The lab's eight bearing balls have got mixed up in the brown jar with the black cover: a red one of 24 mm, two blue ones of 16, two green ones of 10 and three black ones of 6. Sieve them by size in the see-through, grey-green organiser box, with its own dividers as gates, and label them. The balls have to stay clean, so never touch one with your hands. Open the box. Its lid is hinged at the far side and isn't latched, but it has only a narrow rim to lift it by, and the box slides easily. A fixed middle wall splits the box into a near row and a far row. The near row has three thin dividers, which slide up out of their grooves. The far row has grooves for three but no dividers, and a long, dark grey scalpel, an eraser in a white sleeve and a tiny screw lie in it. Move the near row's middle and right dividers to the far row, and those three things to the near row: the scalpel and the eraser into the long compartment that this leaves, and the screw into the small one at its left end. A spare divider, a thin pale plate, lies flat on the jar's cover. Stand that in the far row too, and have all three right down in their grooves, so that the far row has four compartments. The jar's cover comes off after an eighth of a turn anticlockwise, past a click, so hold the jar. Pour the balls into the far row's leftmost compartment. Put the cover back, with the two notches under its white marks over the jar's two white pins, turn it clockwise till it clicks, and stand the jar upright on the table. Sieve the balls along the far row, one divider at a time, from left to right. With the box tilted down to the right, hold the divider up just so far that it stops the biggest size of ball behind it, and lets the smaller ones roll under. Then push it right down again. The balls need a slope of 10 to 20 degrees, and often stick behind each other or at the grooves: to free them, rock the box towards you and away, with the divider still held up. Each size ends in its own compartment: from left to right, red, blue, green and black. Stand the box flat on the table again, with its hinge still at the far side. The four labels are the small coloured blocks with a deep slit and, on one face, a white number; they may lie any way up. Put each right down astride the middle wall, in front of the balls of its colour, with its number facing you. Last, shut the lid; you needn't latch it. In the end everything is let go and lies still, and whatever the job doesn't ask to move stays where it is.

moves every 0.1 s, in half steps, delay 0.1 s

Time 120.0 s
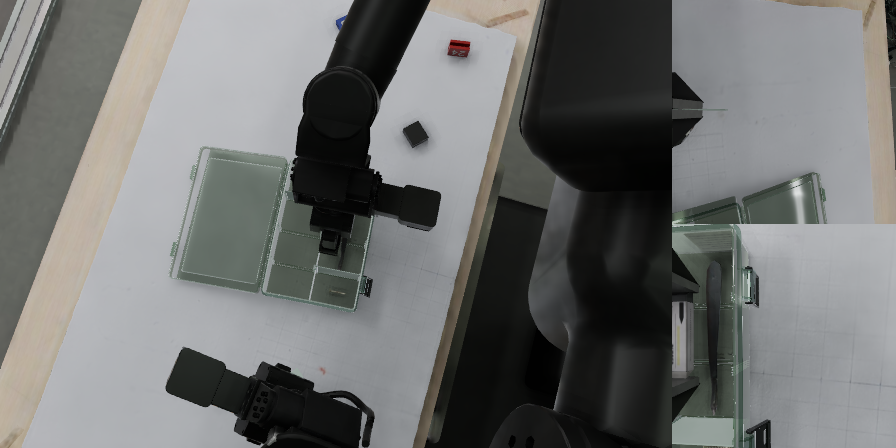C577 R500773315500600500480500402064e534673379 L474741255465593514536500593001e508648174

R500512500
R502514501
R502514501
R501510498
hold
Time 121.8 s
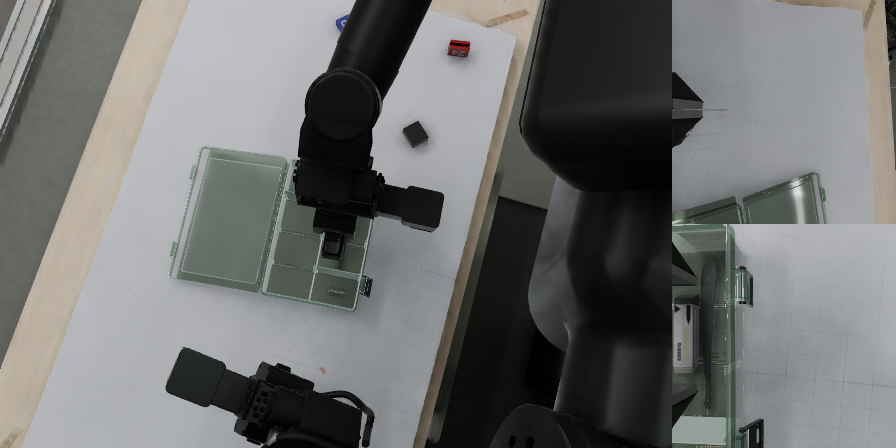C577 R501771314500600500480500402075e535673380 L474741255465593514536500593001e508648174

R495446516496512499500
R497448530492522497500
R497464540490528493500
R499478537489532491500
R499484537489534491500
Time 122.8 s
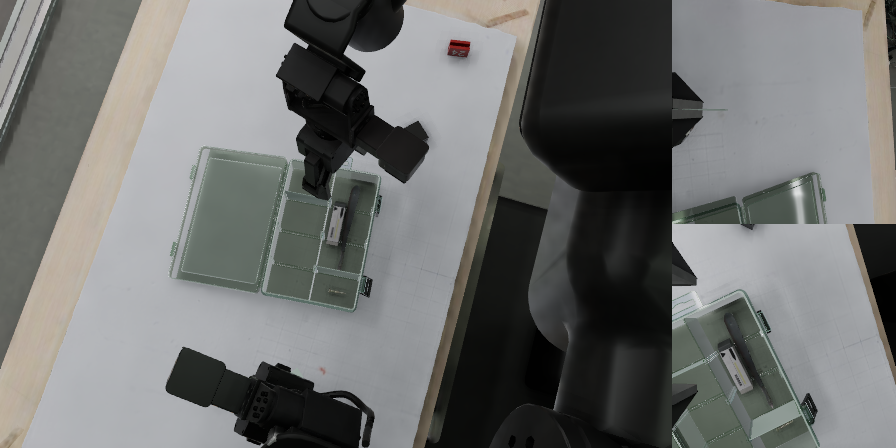C577 R501756329508598481438490422075e548666397 L474741256465593513536500593001e508649175

R499490524492522494500 L525522572501494496500
R499494517495514496500 L517516543
R499494517495514496500 L518516542501496498500
R500490520492518497500 L520520553498492499500
R498488529494522495500 L529524570501494496500
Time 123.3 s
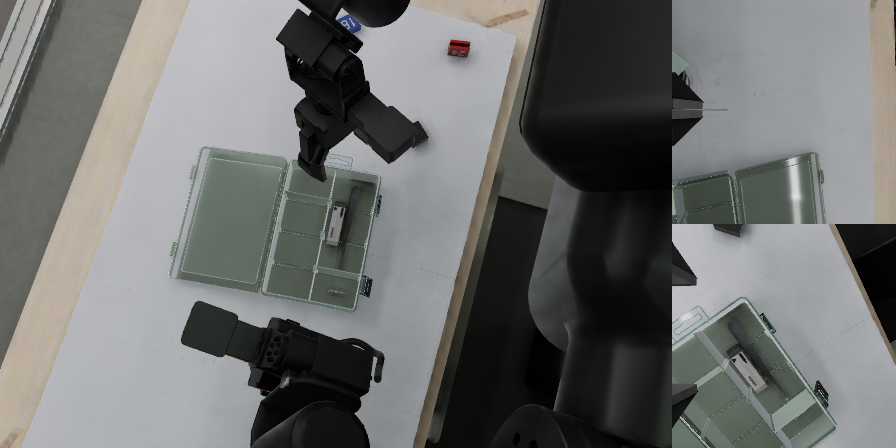C577 R501754333509596473426488434075e553664401 L478745269465593511531501595001e506661184

R499492517495514496500 L519516545
R498494516497514498500 L517516543501496498500
R500492520494518495500 L519520555498492499500
R500490526492522494500 L529524568500492497500
R498492519497514498500 L518516542
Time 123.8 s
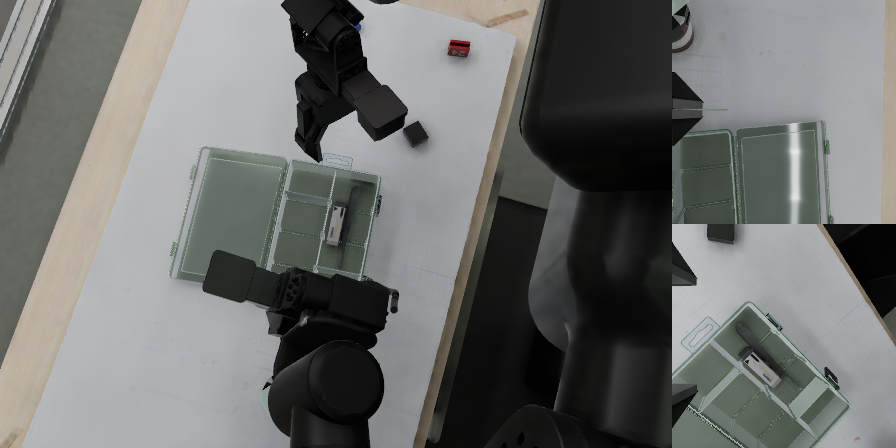C577 R502752338509594466416488448075e557662404 L482749283466594509526501597001e506673196

R499492517497514498500 L518516542500496497500
R498490519492518497500 L519520555500494497500
R498490529492522494500 L529522570502494497500
R500494520495514496500 L520516540
R499494524495518496500 L512506514
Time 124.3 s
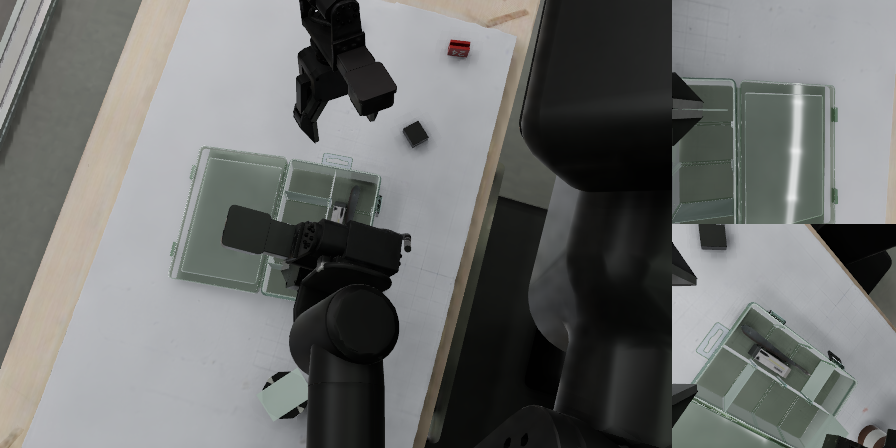C577 R502750342506591459408489461075e562659406 L487753296466594508521500598001e507681208

R501488531490528493500
R498484542490534490500
R500484540489534491500
R499492524495518496500
R503494522496516495500
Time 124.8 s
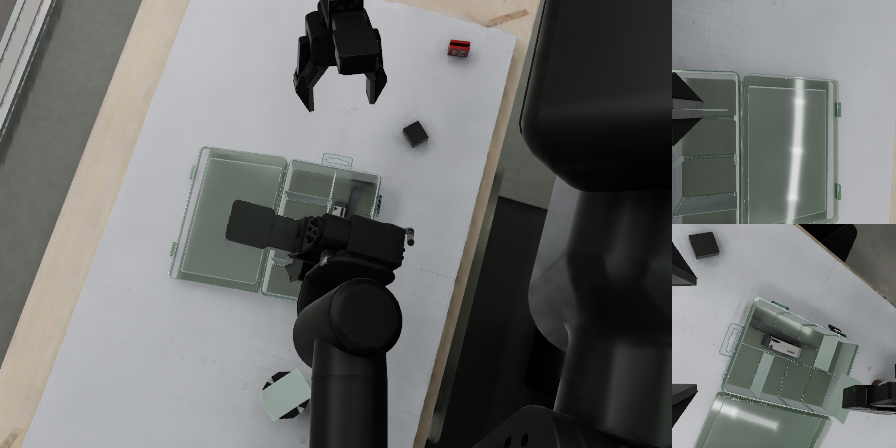C577 R502747350501587450401493486075e568655409 L487754297467594507521500598001e507682210

R501490521492520494500
R499490527494520495500
R499494517497512498500 Le489496504
R499496514498510499500 Le488494503
R499496514497512498500 L496500499
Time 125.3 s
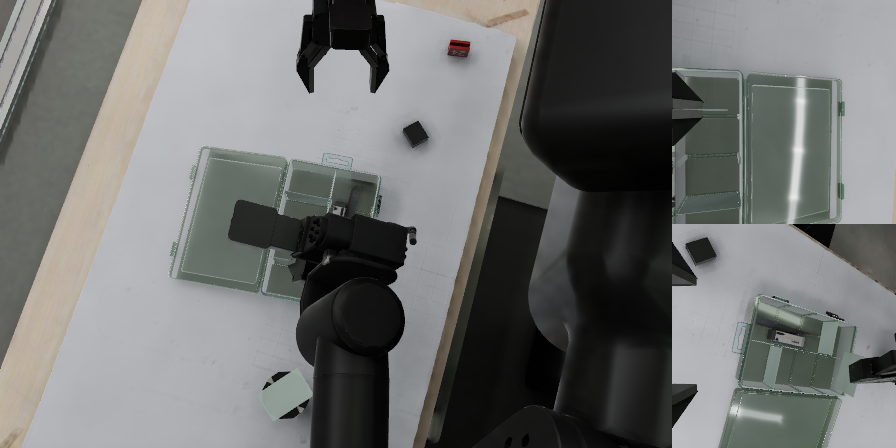C577 R502746354497584446400497500075e571653411 L488754297467594507520499598001e507682210

R499494517495512496500 L494500498
R500494520495512496500 L494500498
R500494520497514498500 L496498499
R500496513500510497500 L496498499
R501496506 L496500499
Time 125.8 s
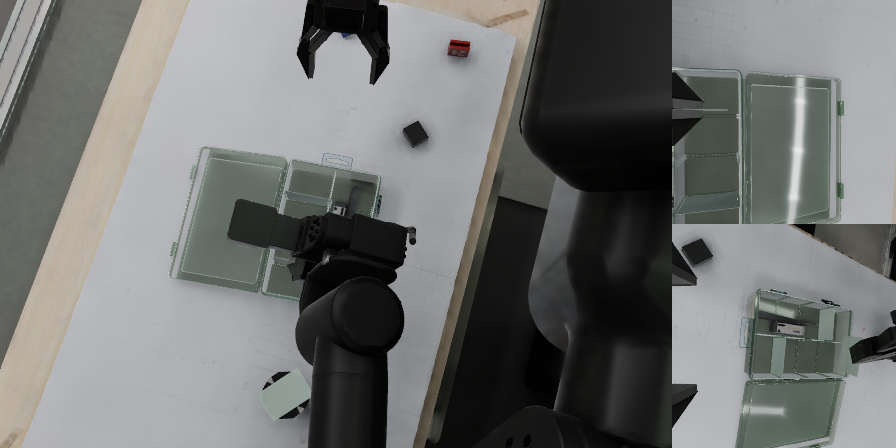C577 R502745357494582443401500511075e573651412 L488754297467594507521499598001e506682210

R499496502 L496500499
R499498502 L497498498
R499498502
R499498504
R498498503
R499498502
hold
R499496502
R499496502
hold
R498498503
R498498503
L495508509
L492512517500498500500
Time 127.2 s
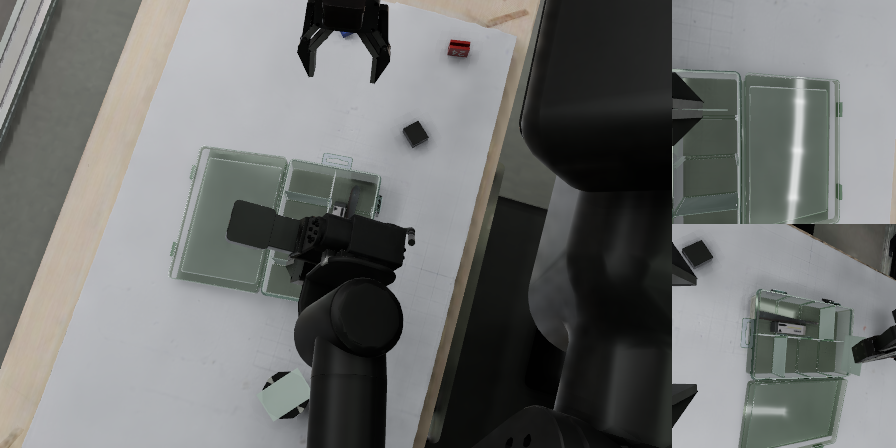C577 R502744357494582443401500512075e573651412 L487754297467594507521500598001e506681210

L492510517
L495512509
L496514505
L499516502
L502512501
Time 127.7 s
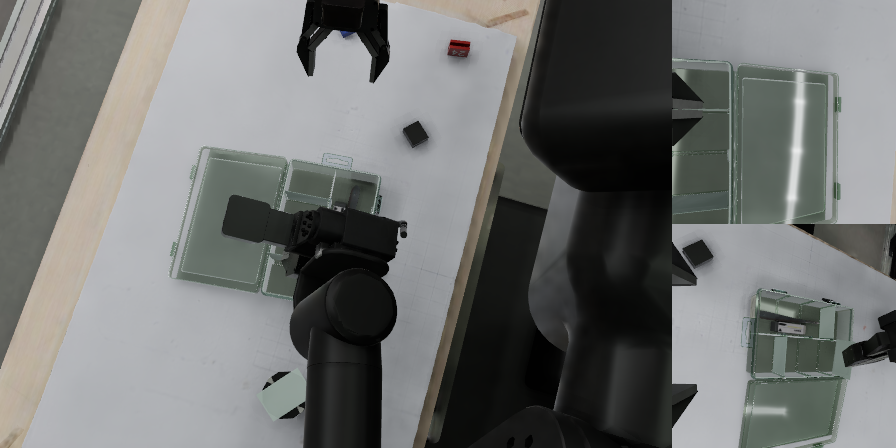C577 R502744357494582443401500512075e573651412 L486757299467594507520499598001e506682213

L502506501
L499502504
L495502504
L492500504
L495500504
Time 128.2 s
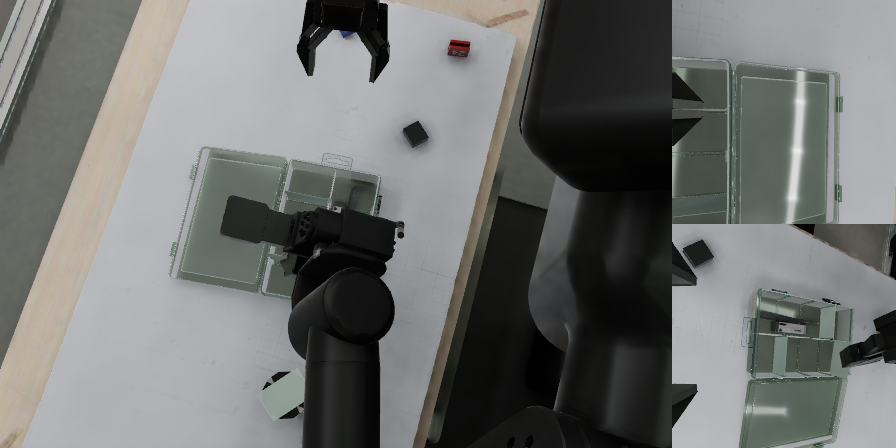C577 R502744357494582444401500512075e573651412 L485758299467594507520500598001e506683213

hold
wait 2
L499502502
hold
L497504500
L499506502
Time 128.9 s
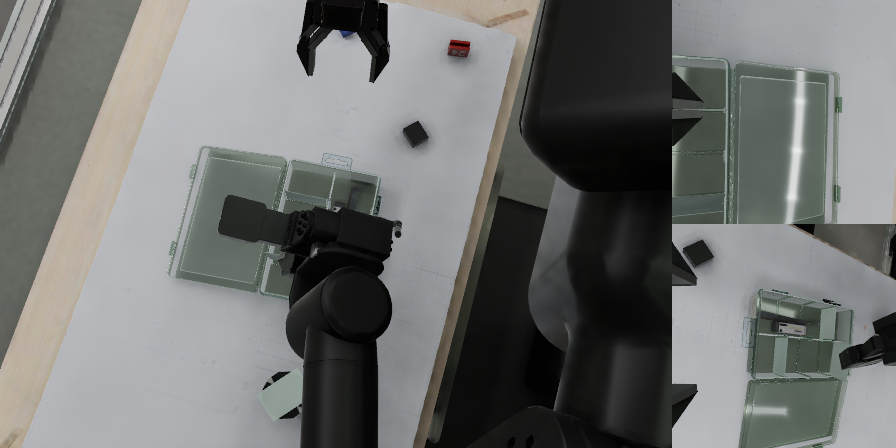C577 R502744357494582444401500512075e573651412 L484759300467594507520500598001e506683214

L499506502
L500506500
L500504500
hold
hold
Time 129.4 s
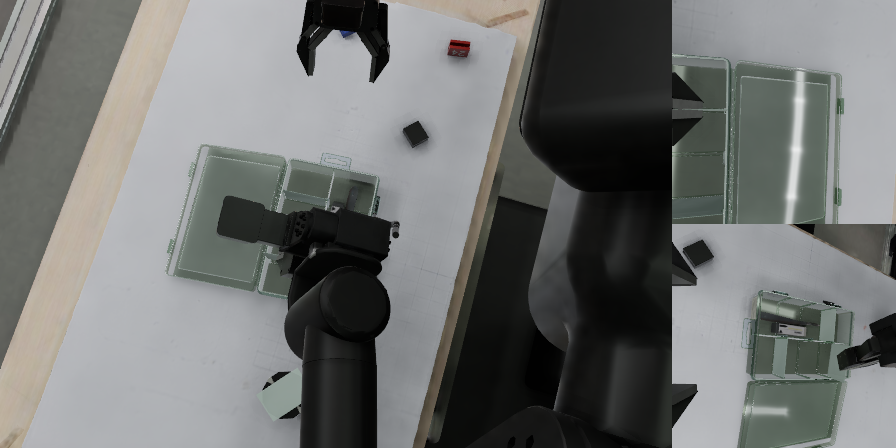C577 R502744357494582444401500512075e573651412 L484759300467594507520499598001e506683214

hold
L503506500499502504500
L503510500500502510500
L508512499503502510500
L508512499503502510500
L508520496501500506500
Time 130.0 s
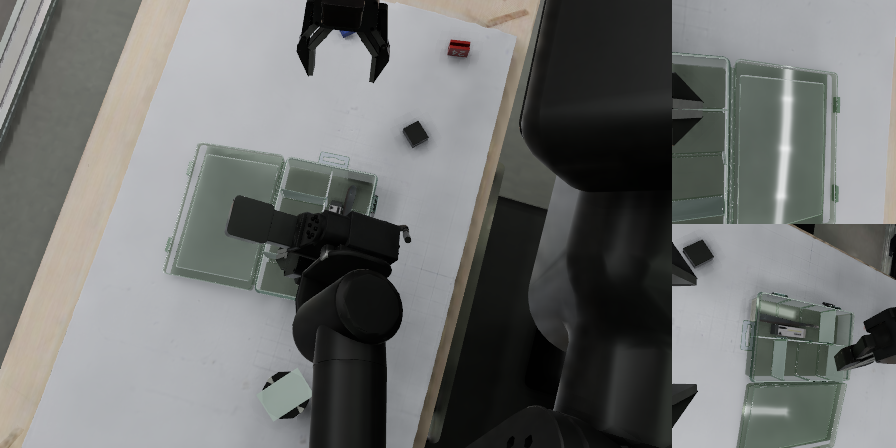C577 R502744357494582444401500512075e573651412 L484761300460591509521500598001e507684214

L508524496500500503500
L507520498
L506518499
L504518498
L504516498
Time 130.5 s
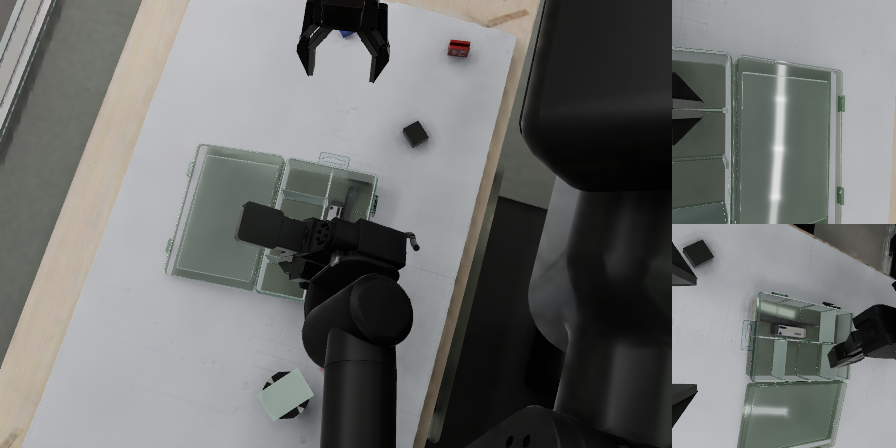C577 R502744357494582444401500512075e573651412 L484765300458590509521500598001e509685215

L504514498
L503514500
L503510500
L506504499
L506504499
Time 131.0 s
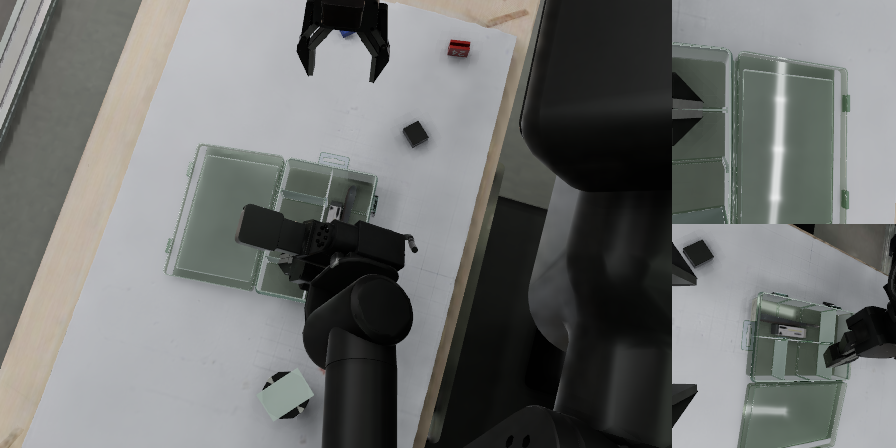C577 R502744357494582444401500512075e573651412 L484768300458590509521500598001e509685216

L506504499
L506504499
L505502496
L505502496
L505502496
L505502496
L505502496
L504502498
L503502500
L503502500
L501502498
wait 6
R500500500500500500460 L501502498499500502540
R500500500500500500460 L501502498499500502540
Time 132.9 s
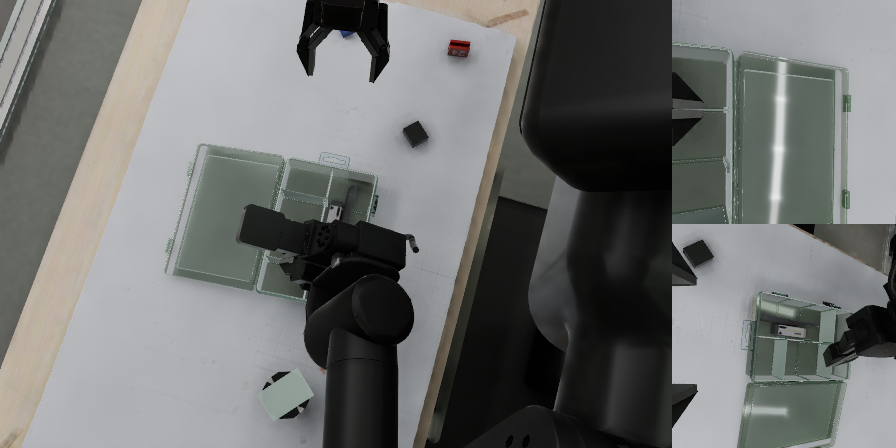C577 R502744357494582444401500512069e573651412 L484768300458590509521500598005e510685216

R500500500500500500466 L499498504502500501535
R500500500500500500485 L495494506502500501516
R500500500500500500495 L495494506502500501506
L494494505
L494494505
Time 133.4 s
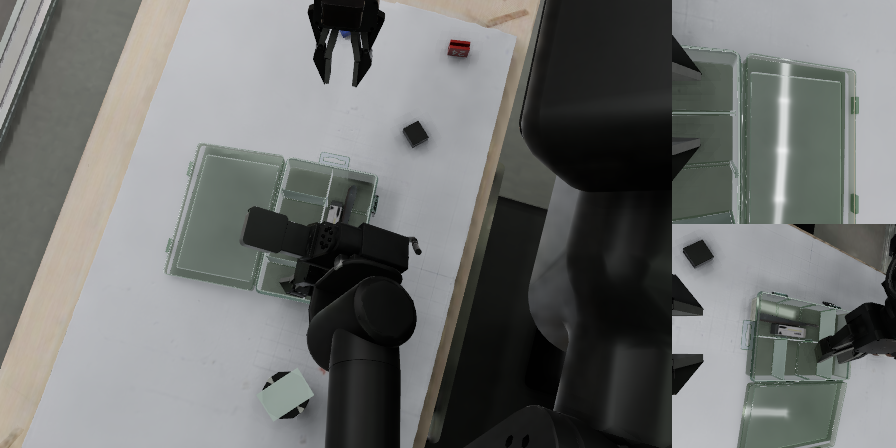C577 R502744357494582444401500512031e573651412 L485769299458591509522501598045e510685215

L494494505
L492494507
L492464507
L494434505
L490442507
R500496490494508495500 L491450485505508504500
R500494480487518490500 L494444462502516504500
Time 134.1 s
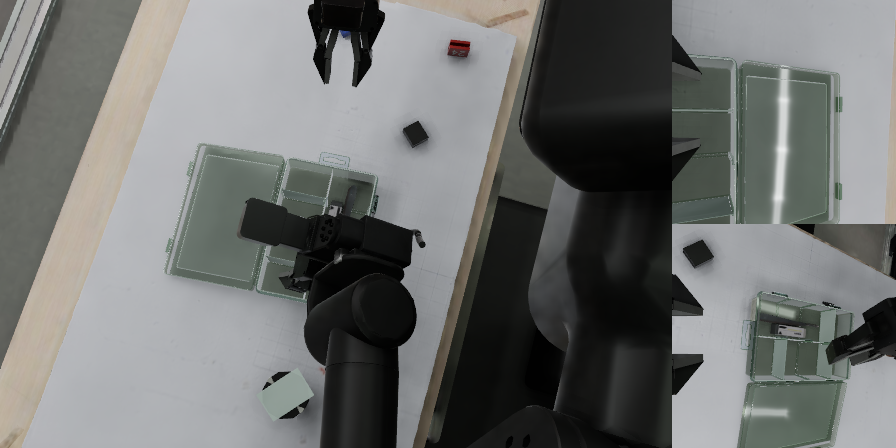C577 R502744357494582443401501513031e573651412 L486760299458590510523500597045e508683212

R500496480489516491500 L492452464500514503500
R501496478490516493500 L495464461503520502500
R500494474489518491500 L497472445504528505500
R501494476489516491500 L494478440501524506500
R500494477489518491500 L497478442502524504500
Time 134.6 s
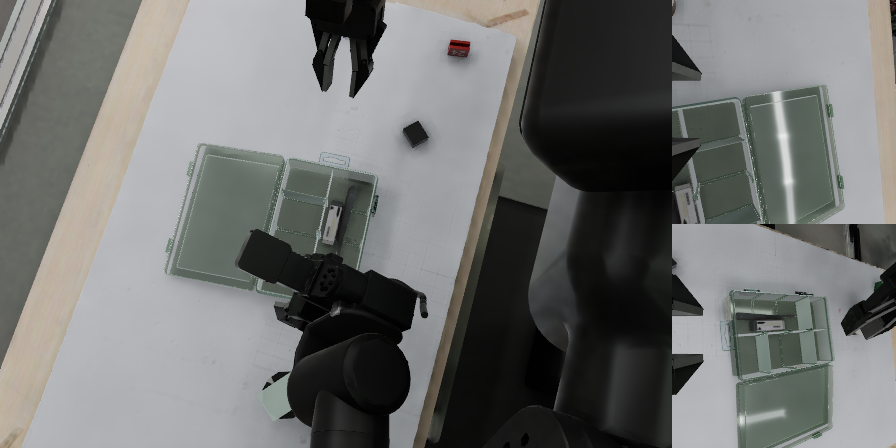C577 R501742353490577436405512529031e574651412 L486751287460590519541499591045e505672196

R500494474487518490500 L498476438502528504500
R501496476489516491500 L495480441500524503500
R500496474489516491500 L494484442502524504500
R501494473487518490500 L496486436504528505500
R500494477489516491500 L498490440499522504500
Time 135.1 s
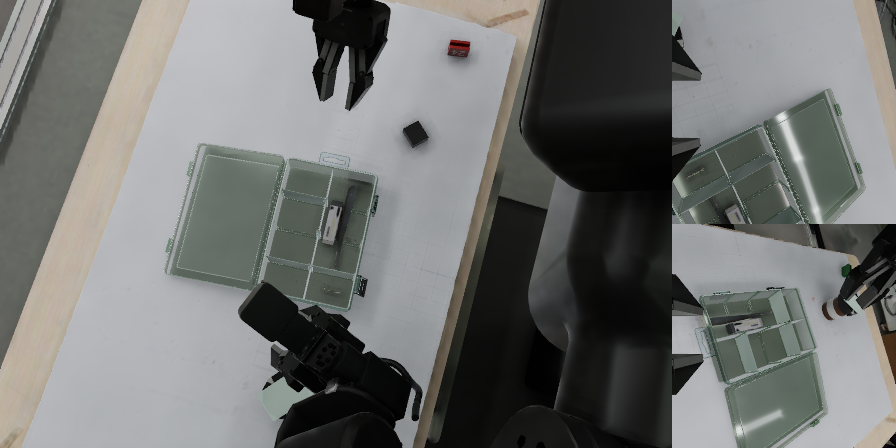C577 R501741348485571431413523543031e575652411 L487748271465588531562498578045e506657181

R500496477490516490500 L498492440499524504500
R500494474489520489500 L499492439502528504500
R501494476489516491500 L496496439499522504500
R501496478490514493500 L497496448502522504500
R501496478490516493500 L498496450502522504500
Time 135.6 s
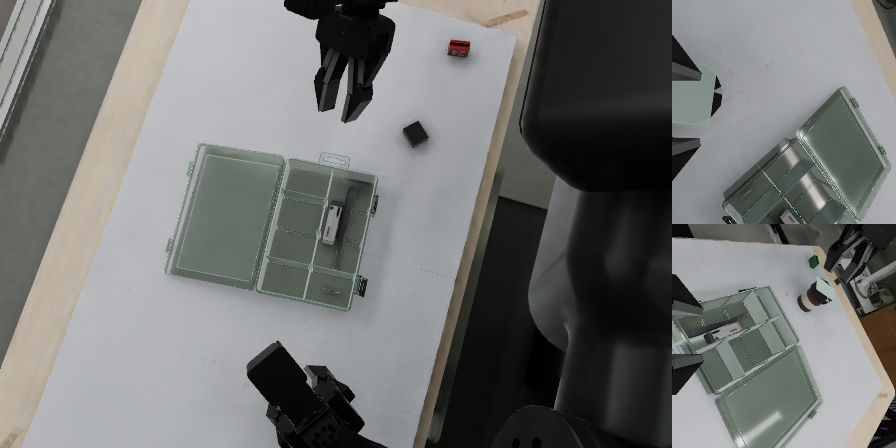C577 R500739343480565427423535553031e576653411 L488747256471587539579499562045e511643171

R501496478490514493500 L495498451500516503500
R502498484492510494500 L498498463500514503500
R501498488497504498500 L497498478499508502500
R501496483494510495500 L499498492
R500494477489518491500 L497496500
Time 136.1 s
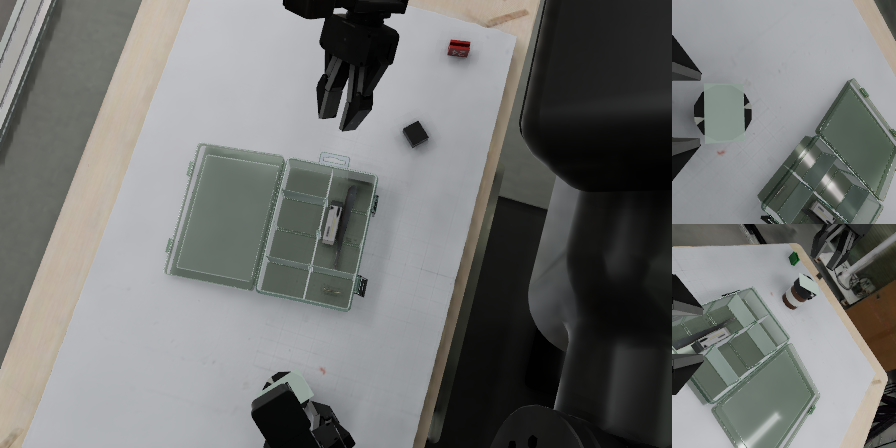C577 R500738340475562426431543559031e577654410 L488747247475587543586499552045e514635167

R501496478489516491500 L496496502
R502498484494508495500 L495496504
R501496486495508496500 L495496504
R501496483492512494500 L495496504
R502496481490512493500 L495496504
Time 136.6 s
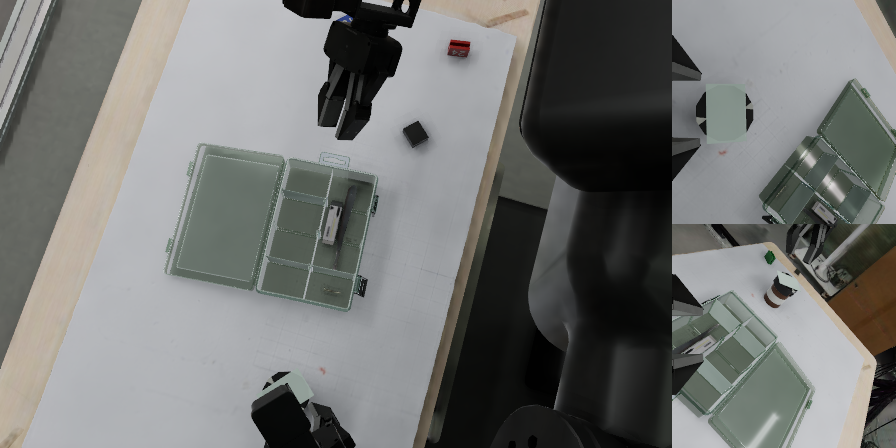C577 R500737336470558425442551563031e579655410 L488747246475587542586499552045e514635167

R499496482492512494500 L495496504
R498496486494508498500 L495496504
R502498491 L498498503
R502500494
R501500496
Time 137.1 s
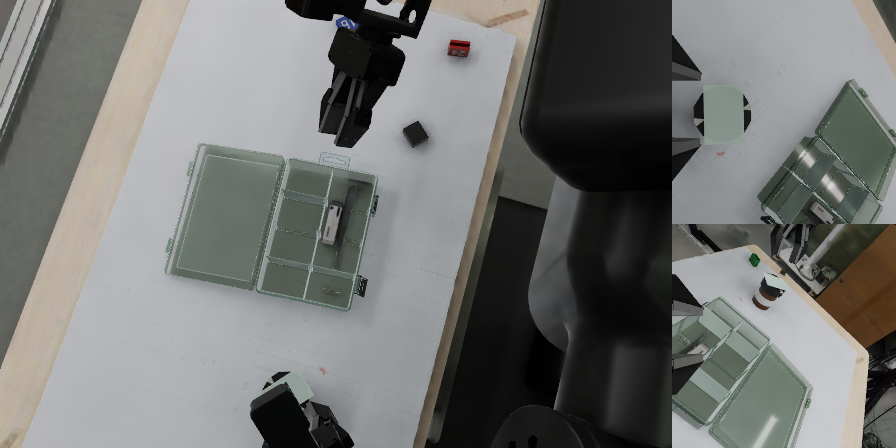C577 R500737334466556424448556565031e580655410 L488747247475587543586500552045e514635167

R501498496
R501498496
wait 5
L493512515500498500530
L488524529500496500530
L484526531500496500520
L486522525500498500505
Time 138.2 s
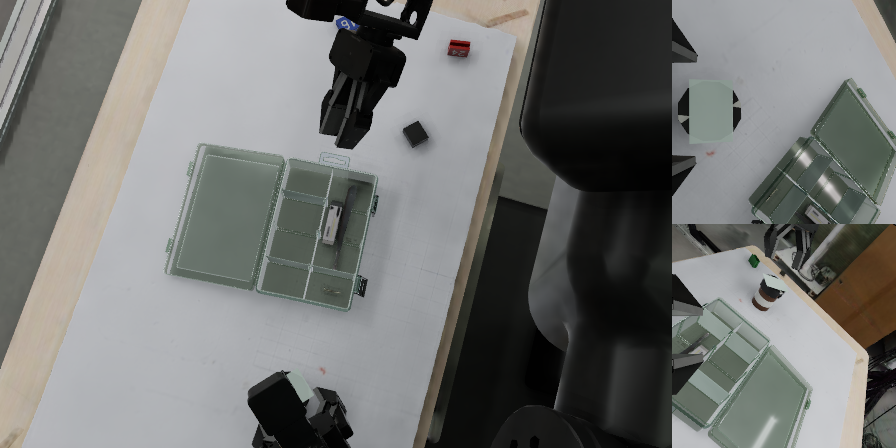C577 R500737334466556424448556564031e580656409 L486749251474587542585500553072e512639169

L488518519500498500500
L491512508
L495512504
L496514502
L498516503
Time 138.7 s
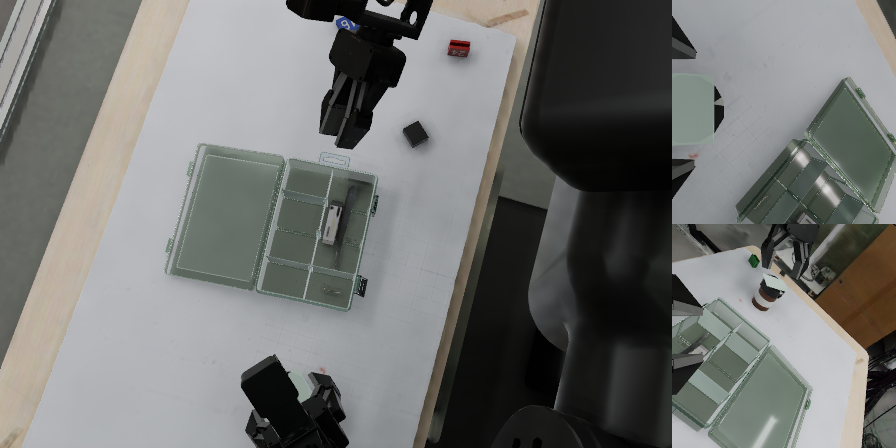C577 R500737334466556424448556564031e580656409 L484753255473587542584499554075e510645172

L499512502
L501514498
L502516497
L505518496
L504512498
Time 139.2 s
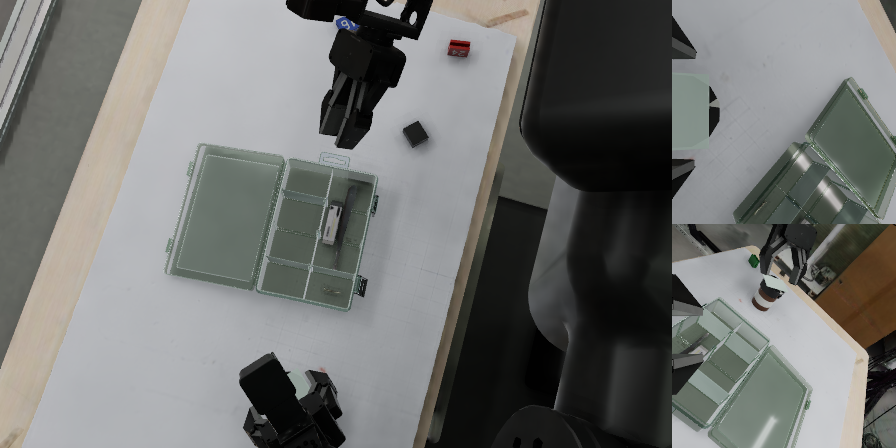C577 R500737334466556424448556564031e580656409 L483756255473586542584500554075e509647173

L504506498
L504504498
L504502498
L502502497
L502502497
L502502497
L502502497
L502502497
L502502497
L502502497
L502502497
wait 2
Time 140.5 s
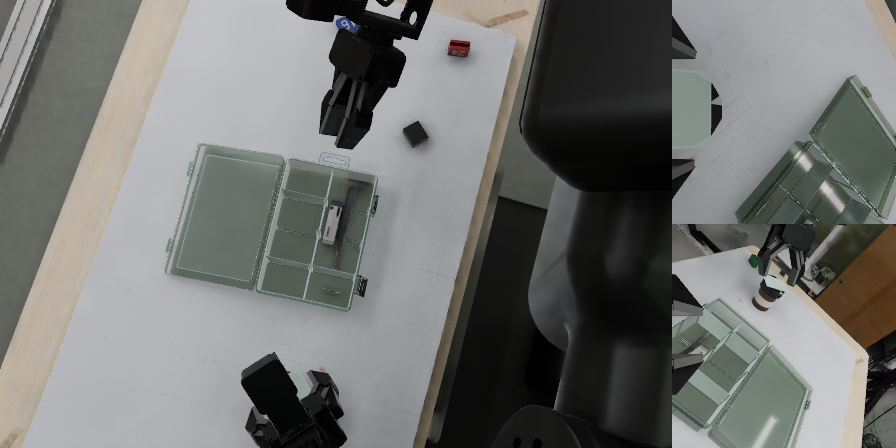C577 R500737334466556424448556564031e580656409 L484757255473587542584500554075e509648174

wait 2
L500500500500498500495
L500500500500498500495
L499500502502500501495
L499500502502500501495
L500500500500500500495
L499498502500500500495
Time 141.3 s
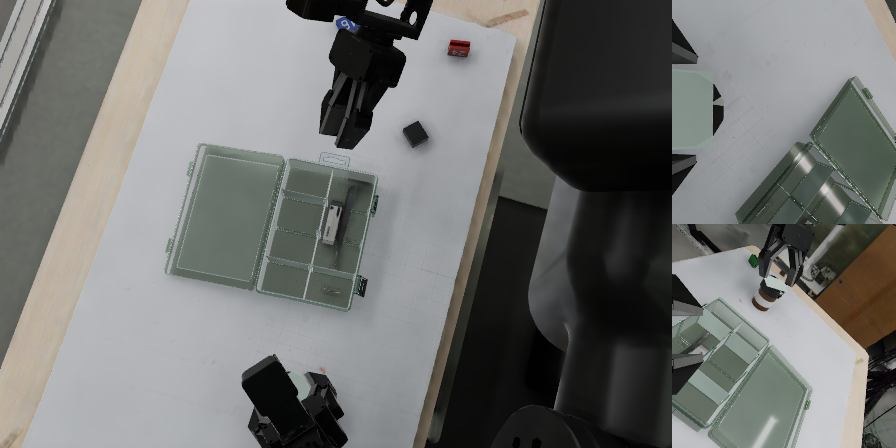C577 R500737334466556424448556564031e580656409 L484757255473586542584499555068e510648173

L499498502499500502495
L499498502499500502495
L499498504500500500495
L499498504500500500495
L498498503502500501495
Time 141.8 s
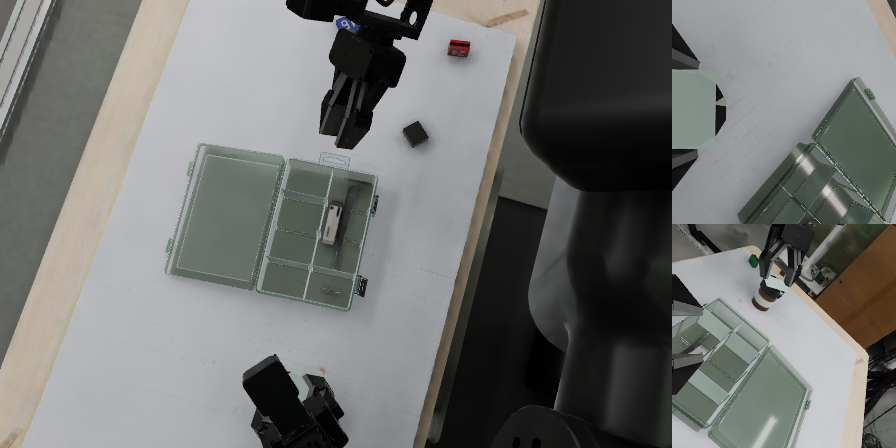C577 R500737334466556424448556564031e580656409 L484758254473587541584500555061e510648173

L498498503502500501495
L499498502500500500495
L500500503500500500508
L498498503
L498498503
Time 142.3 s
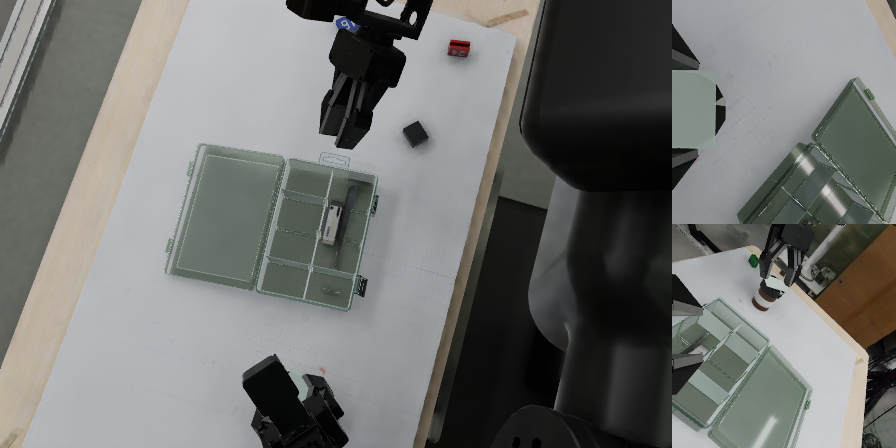C577 R500737334466556424448556564031e580656409 L484758255473587542584500555060e510647173

L498498503
L498498503
L498498503
L498498503
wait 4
R497496488493512492500 L500478507502504501500
R497492475485524486500 L500458513504506501500
R500492467482528484500 L502462534512516501500
R502494468482528484500 L506474555516528502500
R502492468483528487500 L507478566519530502500
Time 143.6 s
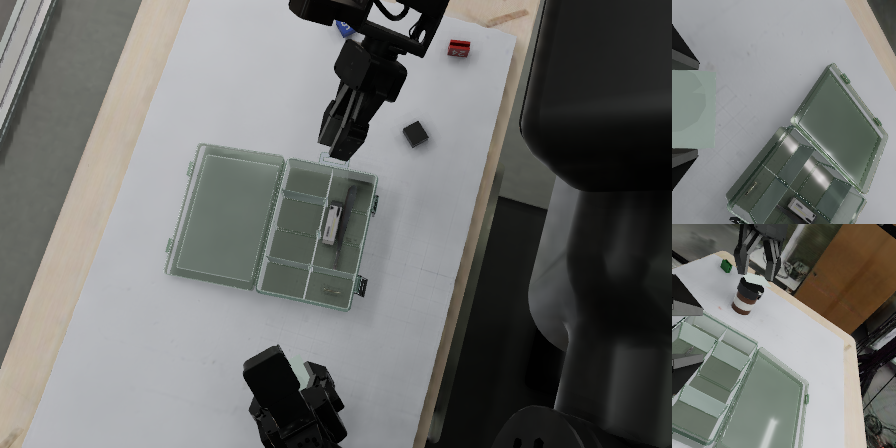C577 R499735329458552425466567566031e582657408 L485751261476584550589498546060e509645173

R502492468484528485500 L506480565520530503500
R503492467482528484500 L504484564519530505500
R502490468481528485500 L507486563518530503500
R503492467482528484500 L508484565519530502500
R502492468482530484500 L507482563519530502500
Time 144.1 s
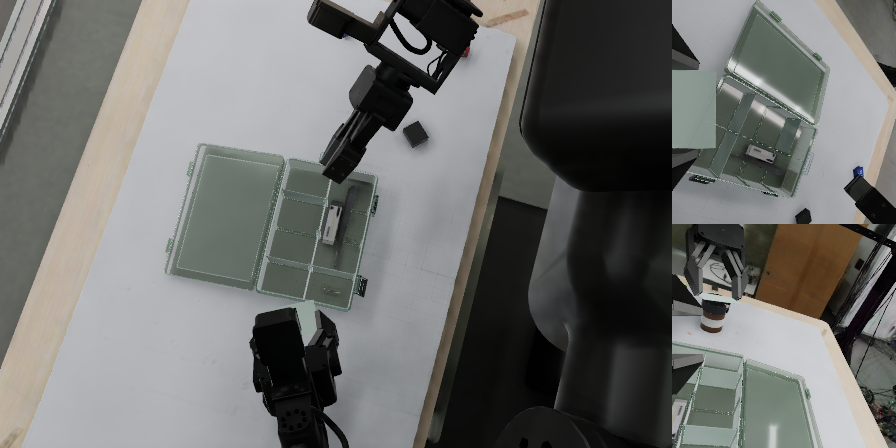C577 R498733321445547431493580560031e586661405 L487745279492572569598494518060e506650177

R500490467481530485500 L505484562519530502500
R503492467482528484500 L504484564519530505500
R504496478489514491500 L500494536510518503500
R503498492 L502494530509514502500
L505492536512518501500
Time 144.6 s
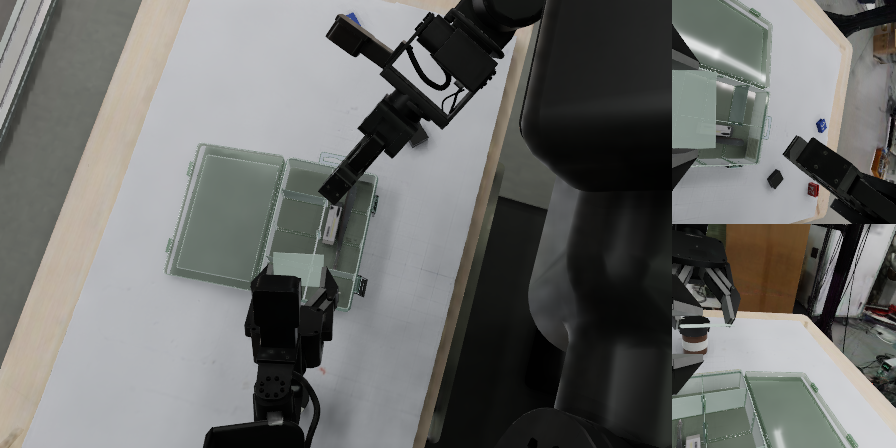C577 R498731314436545437514587548031e590666400 L489741293508561579600496493060e502656183

L505490539512520501500
L500498520504510501500
L499498517504506501500
L503496520506510499500
L501496518504510501500
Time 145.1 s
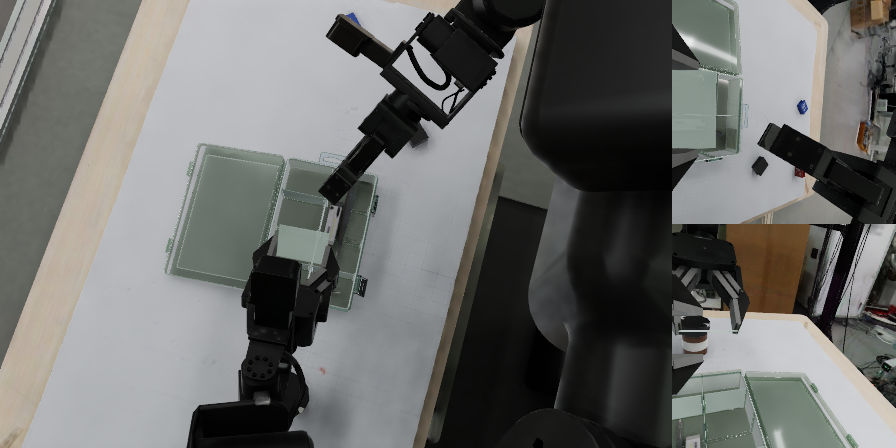C577 R498731315436545437514587548031e590666400 L490739300518554582598497480060e499659188

L498498516504508501500
L500496513504506501500
L499498512504506501500
L500498513504506501500
L499498512503506502500
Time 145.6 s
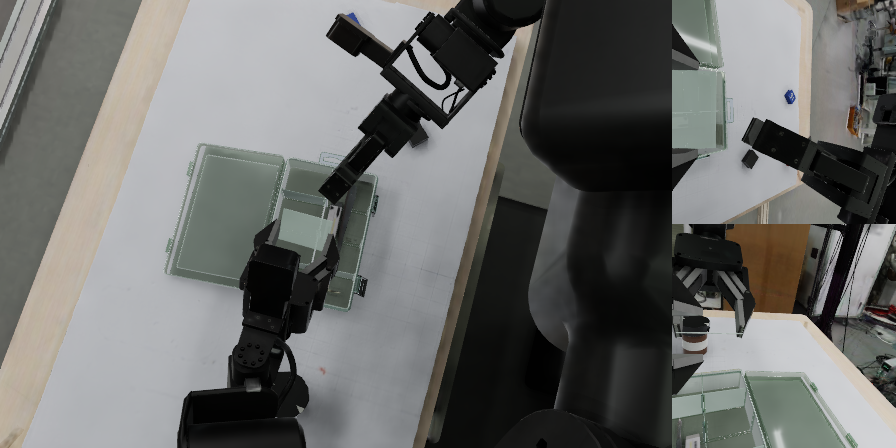C577 R498731315436545437514587548031e590666400 L490738305523551583596499473060e497661191

L500498507
hold
hold
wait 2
R490506490
R482512481500502500500
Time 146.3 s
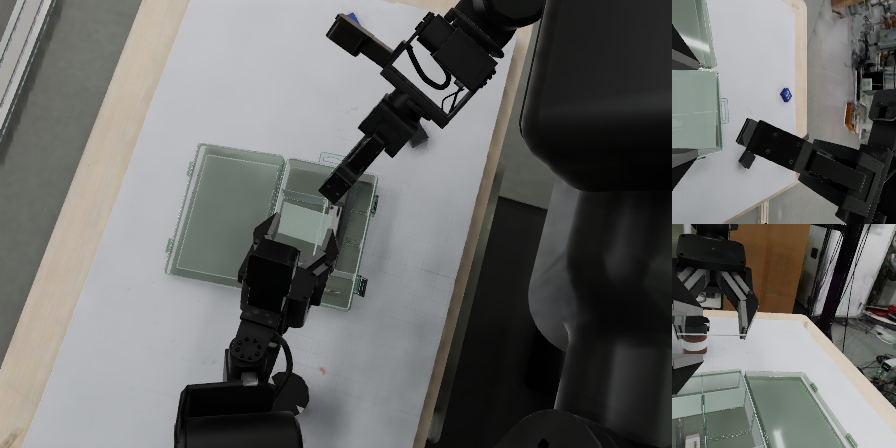C577 R498731315436545437514587548031e590666400 L490737306525550583596500471060e497662192

R488508483
R491508485
R485510486
R488510483
R493506490
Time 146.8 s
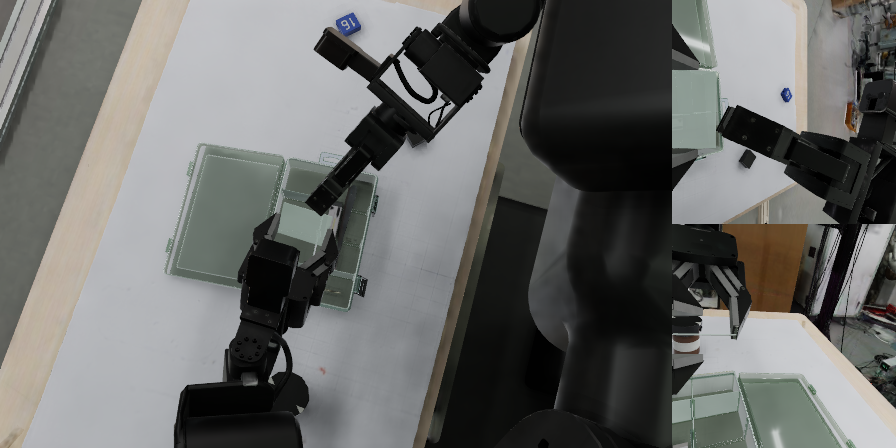C577 R494733311435545438514587548031e588671397 L490737306525550583596500471060e497662192

R496506489501502498500
R494506488
R493506487
R491506488
R493506487
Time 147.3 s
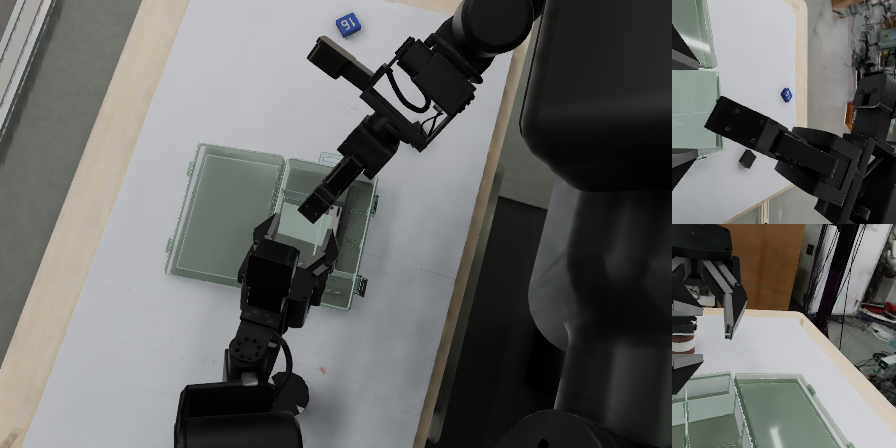C577 R492735310435545439515586548031e587673395 L490737306525550583596500471060e497662192

R497504490
R501502496
R502502497
R502500497
R502500497
R504500495
R504500495
R502500497
R502500497
R502500497
R502500497
R502500497
R502500497
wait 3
R500500497500500500469
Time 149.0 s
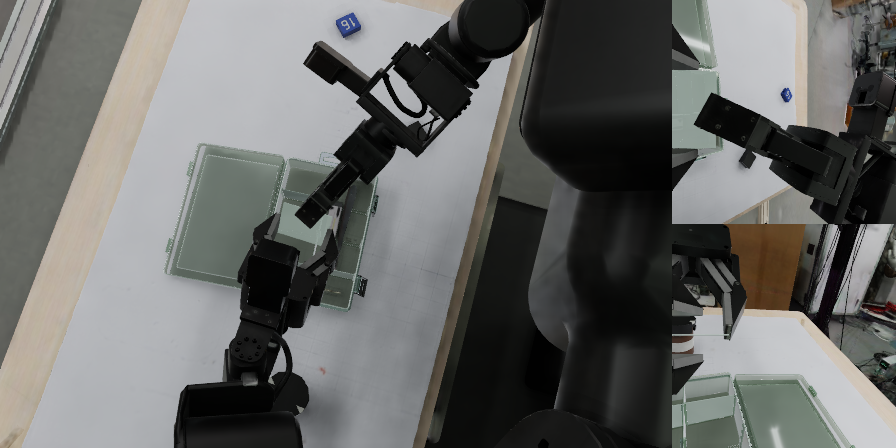C577 R491736308435545439515586548031e586674394 L490737306525550583596500471060e497662192

R500500497500500500469
R498500499500500500482
hold
hold
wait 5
L500500500500500500524
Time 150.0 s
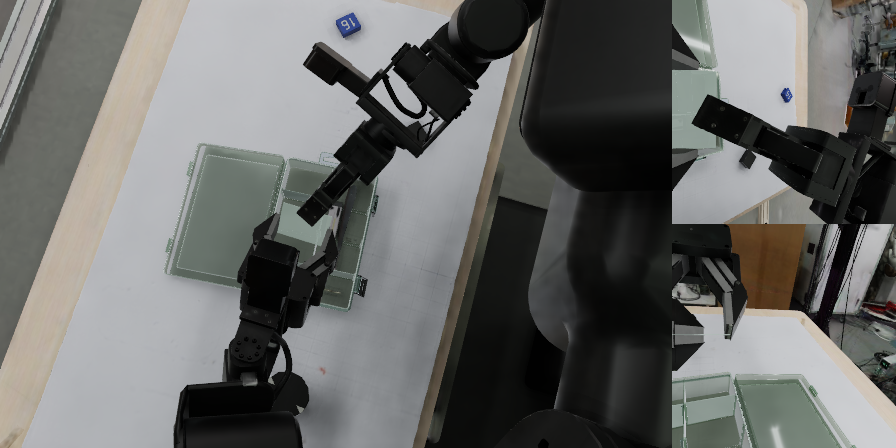C577 R491736308435546439515586548001e586674394 L490737306525550583596500471061e497662192

L500500500500500500524
L500500500500500500516
hold
hold
hold
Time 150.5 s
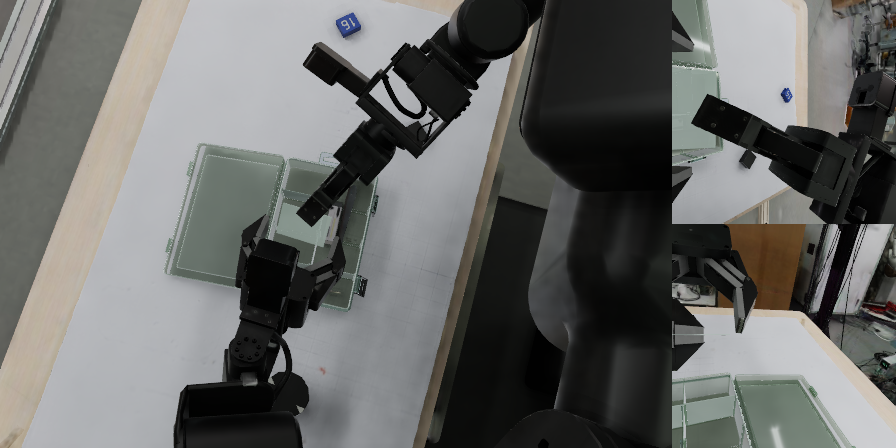C577 R491736308435546439515586548001e586674394 L490737306525550583596500471084e497661192

hold
L495496471494500501500
L487490442490502503500
L482490431489502504500
L488502437478502509500
L493512437467504513500
R500510503514498495500 L495508441466506514500
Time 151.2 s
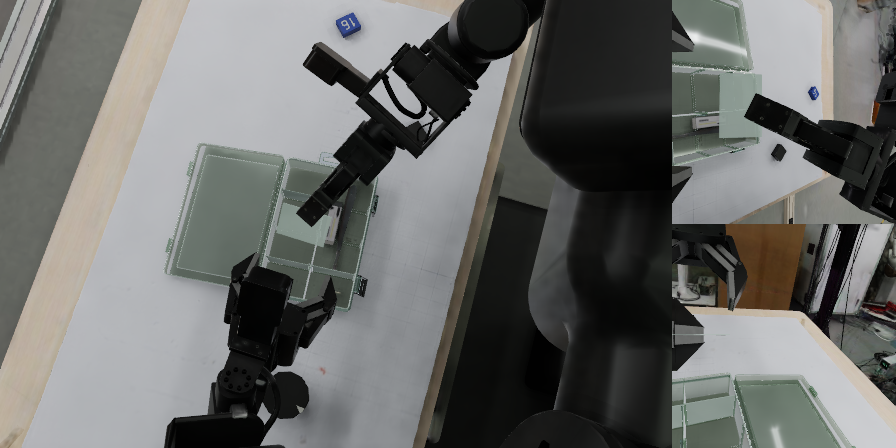C577 R491736308435546439515586548001e585675394 L487738292523563574595501470084e498654185

R499520504527496491500 L494510440466506514500
R497516500531494489500 L495510441467506513500
R498516499531494489500 L495510441467506513500
R497516498530494490500 L495512441465506513500
R498516499530494490500 L495512441465506513500
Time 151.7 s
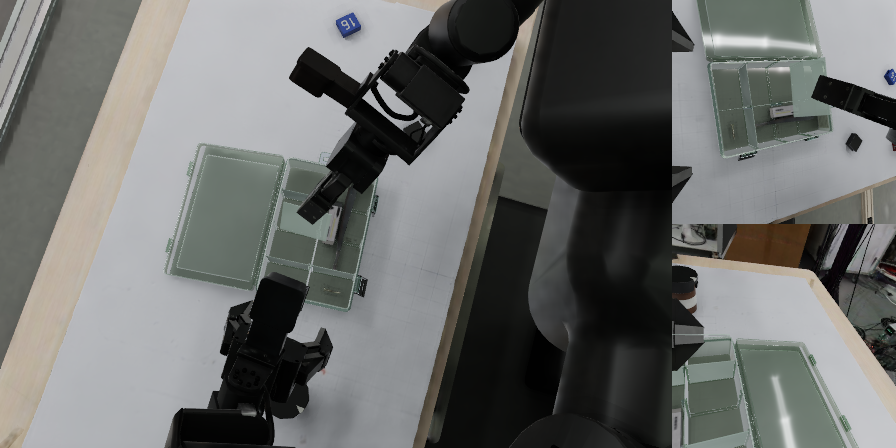C577 R491741310443566452521569569001e581676393 L485741276517586549593502464084e498647181

R496516499531494489500 L495510441467506513500
R496516499531494489500 L496510439467506513500
R496516499530494490500 L496512439466506512500
R497520500530496490500 L499512446467506513500
R497512498519498495500 L502506471481504508500
